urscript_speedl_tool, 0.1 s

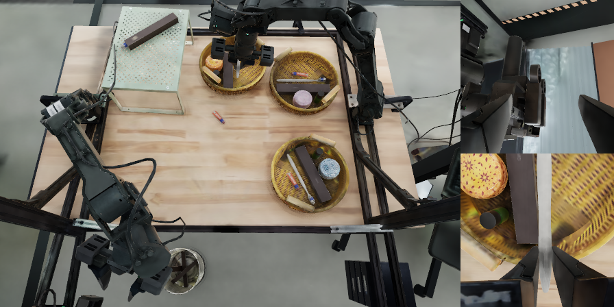R 29 736 567, -14 99 9, 99 14 -6, 10. L -233 636 -74, -31 60 -74, 93 2 -37, 56. Camera 854, 0 94 34, 100 0 0

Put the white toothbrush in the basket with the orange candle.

speedl(in_tool([0.007, 0.001, -0.010, -0.03, 0.04, 0.06]), a=5) # right
rq_move(255) # right
speedl(in_tool([0.000, 0.000, 0.000, 0.00, 0.00, 0.00]), a=5) # left
rq_move(76) # left
